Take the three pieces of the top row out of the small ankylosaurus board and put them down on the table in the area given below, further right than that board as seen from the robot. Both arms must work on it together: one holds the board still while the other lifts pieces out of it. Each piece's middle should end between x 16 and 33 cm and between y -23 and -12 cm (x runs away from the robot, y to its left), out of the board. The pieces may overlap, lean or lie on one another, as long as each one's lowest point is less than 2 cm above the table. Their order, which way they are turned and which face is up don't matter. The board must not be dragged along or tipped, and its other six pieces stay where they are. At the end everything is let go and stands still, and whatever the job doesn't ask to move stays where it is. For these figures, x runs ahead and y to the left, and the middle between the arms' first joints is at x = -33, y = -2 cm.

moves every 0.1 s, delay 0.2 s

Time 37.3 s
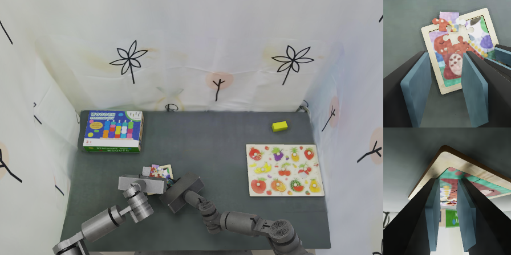C562 R471821363451570552426499432014e557742298 L455809362505590543599500488026e405760290

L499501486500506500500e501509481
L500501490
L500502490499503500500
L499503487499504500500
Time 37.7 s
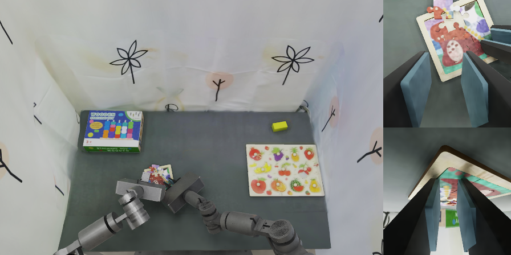C562 R471821363451570552426499432014e557742298 L455809356508590542598500480026e403762285

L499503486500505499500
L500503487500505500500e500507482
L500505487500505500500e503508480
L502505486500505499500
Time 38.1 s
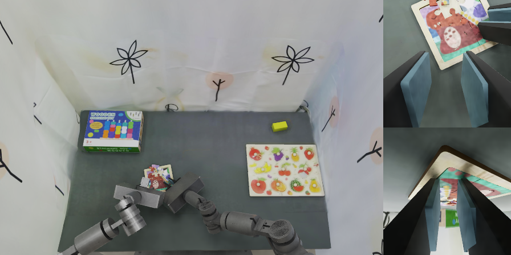C562 R471821363451570552426499432014e557742298 L454810352511590542597501474026e401764282

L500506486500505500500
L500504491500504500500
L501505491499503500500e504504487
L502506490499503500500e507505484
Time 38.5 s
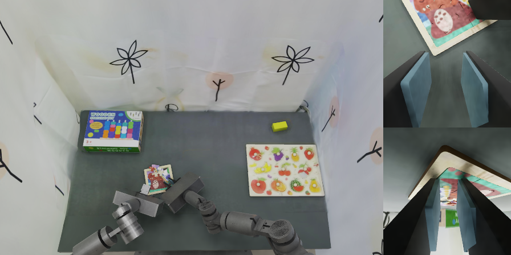C562 R471821363451570552426499432014e557742298 L455812346514590541594500467026e400766275

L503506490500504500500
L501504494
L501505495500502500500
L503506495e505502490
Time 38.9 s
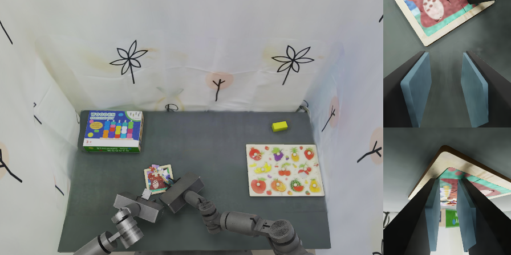C562 R471821363451570552426499432014e557742298 L455815343516590540593500462026e401768271

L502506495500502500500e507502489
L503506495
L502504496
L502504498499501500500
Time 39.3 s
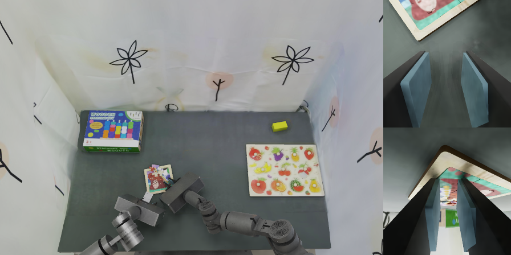C562 R471821363451570552426499432014e557742298 L456817341517590540591500459026e402769268

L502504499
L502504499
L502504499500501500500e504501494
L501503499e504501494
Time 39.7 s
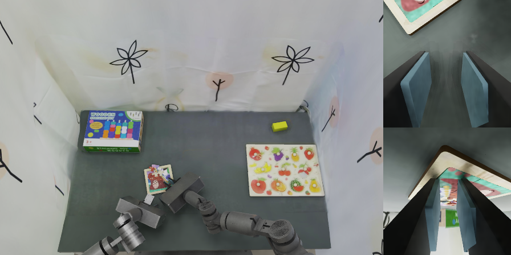C562 R471821363451570552426499432014e557742298 L457819339518591538591500458026e402769267

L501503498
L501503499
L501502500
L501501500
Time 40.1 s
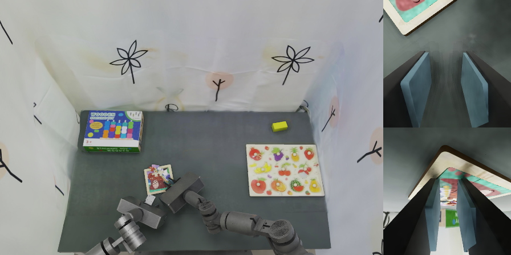C562 R471821363451570552426499432014e557742298 L458820339518590539591500458026e403769266

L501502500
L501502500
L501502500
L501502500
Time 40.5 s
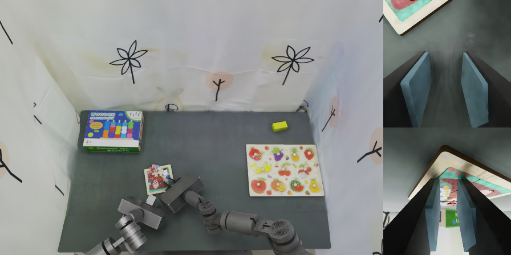C562 R471821363451570552426499432014e557742298 L459821339518590539590500457026e404769266

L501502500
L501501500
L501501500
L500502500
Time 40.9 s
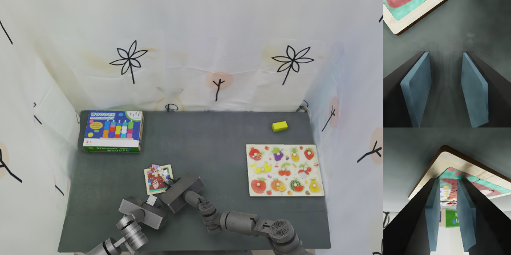C562 R471821363451570552426499432014e557742298 L459822339518590539590500457026e404769266

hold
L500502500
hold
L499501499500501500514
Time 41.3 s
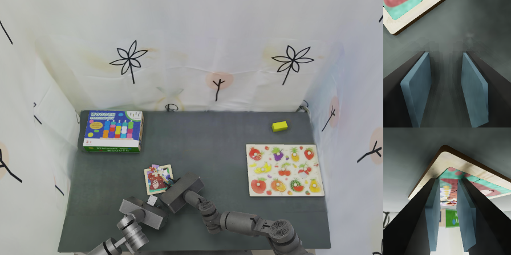C562 R471821363451570552426499432014e557742298 L460823339518590539590500457026e404769266

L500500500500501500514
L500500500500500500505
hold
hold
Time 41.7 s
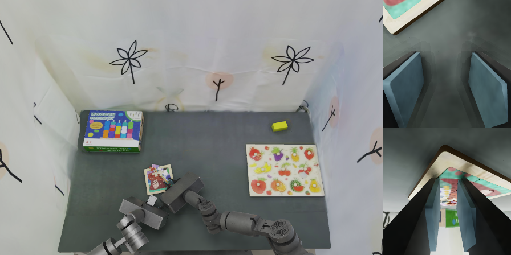C562 R471821363451570552426499432014e557742298 L459823340518590539590500457040e404769266

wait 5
L500496500
L500493500
L497491502
L493489503
L493488503501499500500
